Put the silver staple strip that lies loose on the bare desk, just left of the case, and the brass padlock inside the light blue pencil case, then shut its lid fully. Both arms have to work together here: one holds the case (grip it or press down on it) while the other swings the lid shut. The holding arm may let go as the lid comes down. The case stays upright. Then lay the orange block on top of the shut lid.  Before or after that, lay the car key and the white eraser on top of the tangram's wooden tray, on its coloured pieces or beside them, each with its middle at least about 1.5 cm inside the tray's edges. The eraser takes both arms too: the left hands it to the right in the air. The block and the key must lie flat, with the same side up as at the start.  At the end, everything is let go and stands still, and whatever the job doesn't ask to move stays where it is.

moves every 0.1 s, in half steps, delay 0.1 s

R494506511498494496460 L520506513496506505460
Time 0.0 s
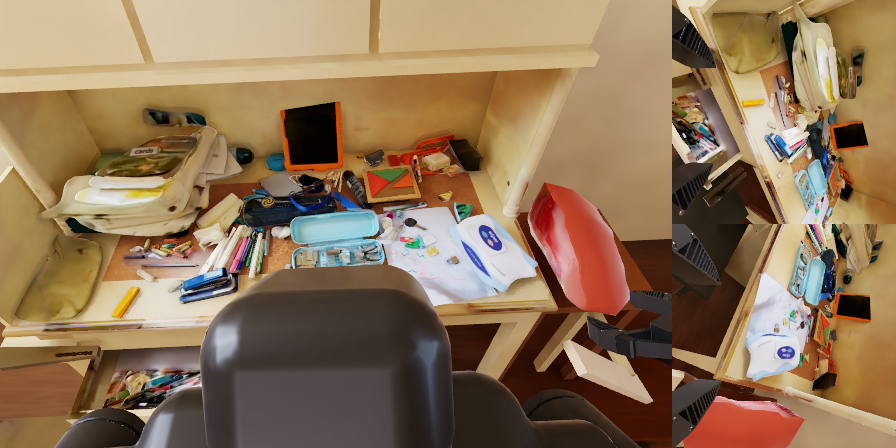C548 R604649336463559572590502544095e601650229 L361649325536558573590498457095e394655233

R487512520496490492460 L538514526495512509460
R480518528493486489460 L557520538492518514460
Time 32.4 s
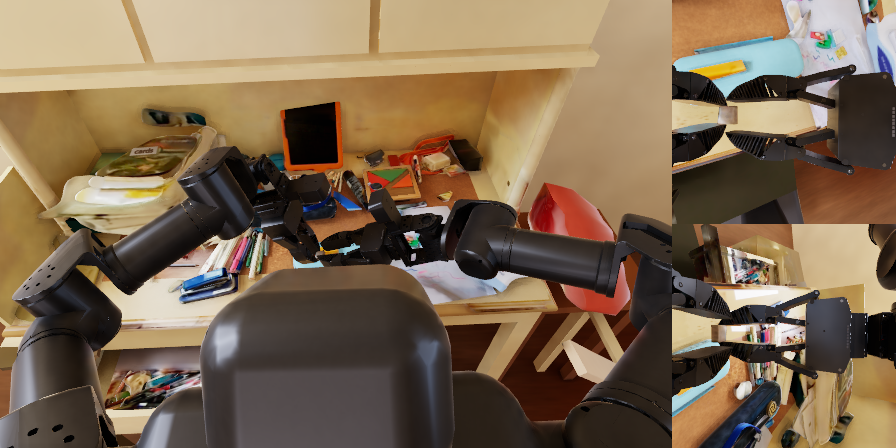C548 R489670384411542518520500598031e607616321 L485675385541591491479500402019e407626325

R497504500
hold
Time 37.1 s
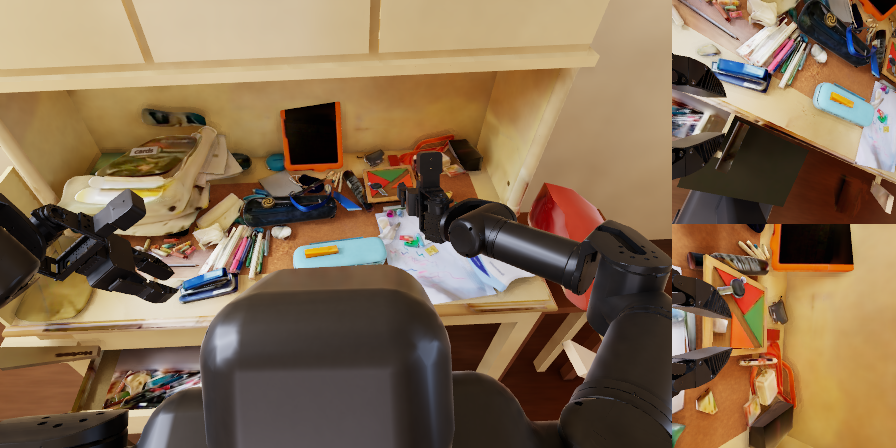C548 R547675440488547587599500514033e604621322 L421659358545587521542500409040e367599266

R541446382483488496500
R538442382481486498500
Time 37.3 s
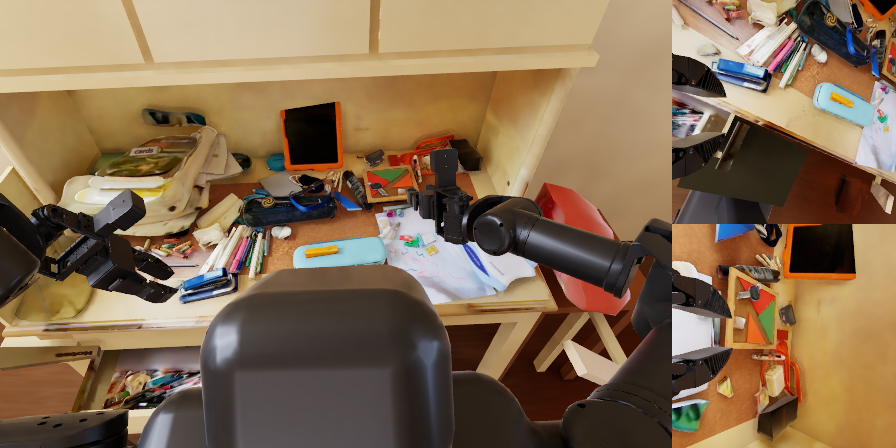C548 R551672431486552584599499517033e611616316 L421659358545587521542500409040e367599266

R535446392483488496500
R532448405487490497500
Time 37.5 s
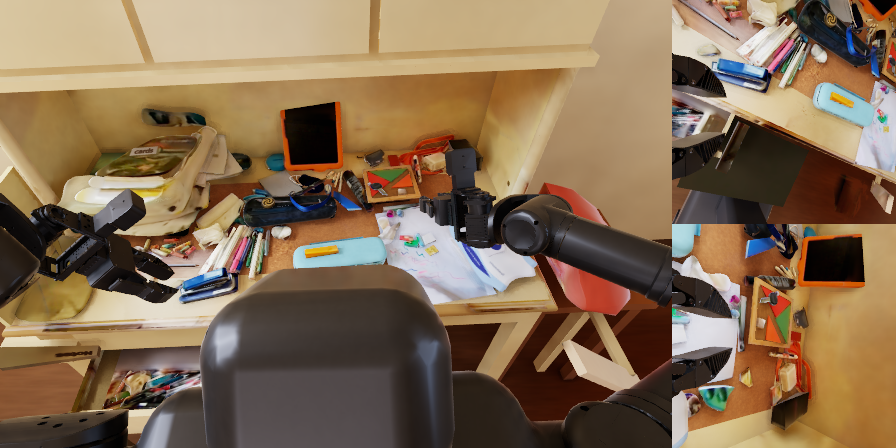C548 R555667419483559579598500521033e619611308 L421659358545587521542500409040e367599266

R521462432490492500500
R516472457493494499500
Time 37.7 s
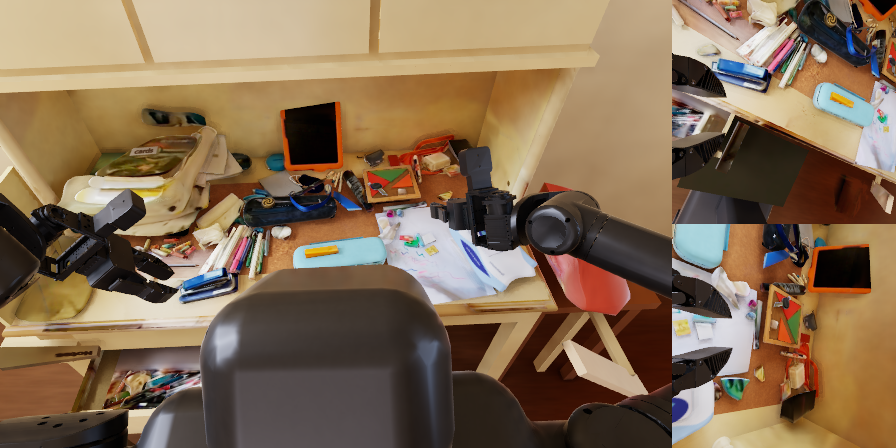C548 R559662408481563575597500524033e624607300 L421659358545587521542500409040e367599266

R505486481
R501492496
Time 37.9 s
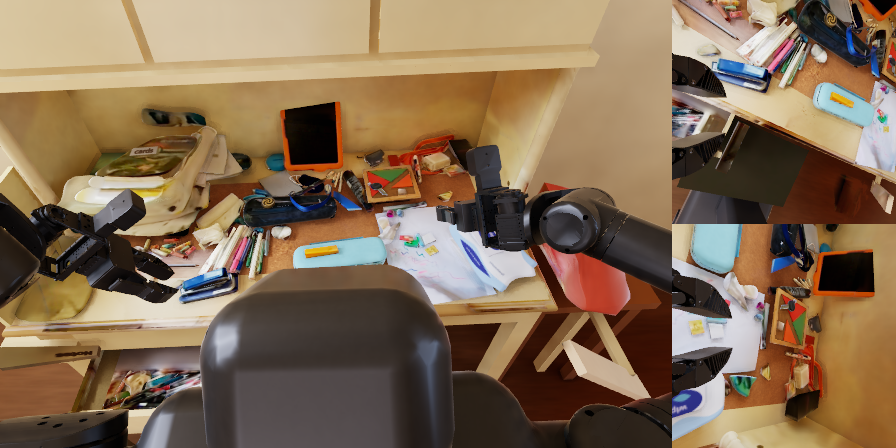C548 R560661406480565574597500526033e625606298 L421659358545587521542500409040e367599266

R497498498
hold
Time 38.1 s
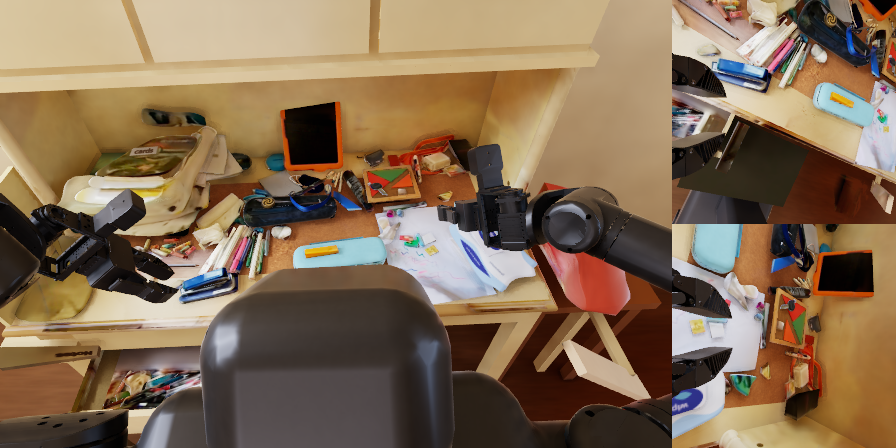C548 R560661406480565574597500526033e625605298 L421659358545587521542500409040e367599266

hold
hold
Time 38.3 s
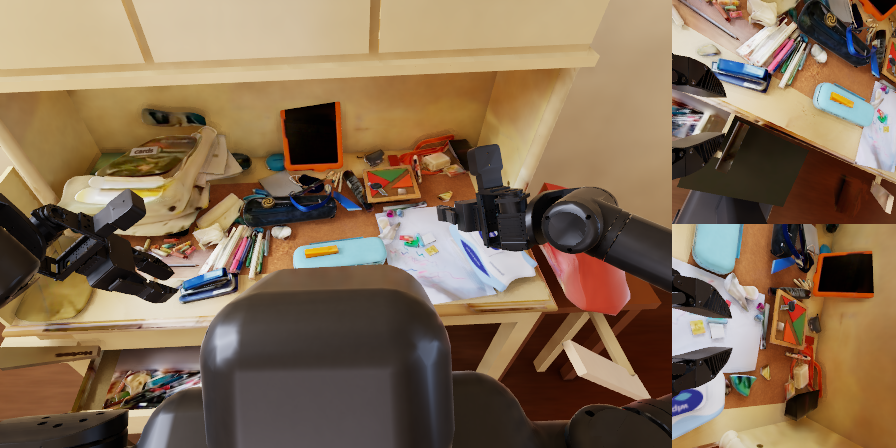C548 R560661406480565574597500526033e625605298 L421659358545587521542500409040e367599266

hold
hold
